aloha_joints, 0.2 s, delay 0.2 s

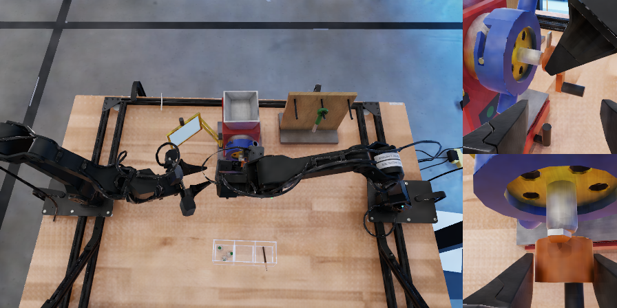R joints 5 119 103 -61 36 95, 55 -4 152, 57 24 -79, 3 -96 -27, 29. L joints -11 71 25 29 -33 -11, 19 98 180, 37 -89 -26, -92 -38 0, 39. Camera -308 19 1022, 43 1 -91, 2 -100 0
[-0.198, 1.238, 0.429, 0.505, -0.581, -0.185, 0.49, 0.095, 2.075, 1.796, -1.061, 0.621, 1.650, 0.36]

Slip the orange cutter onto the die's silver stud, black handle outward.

[-0.198, 1.238, 0.429, 0.505, -0.581, -0.185, 0.50, 0.076, 2.075, 1.792, -1.049, 0.619, 1.635, 0.00]
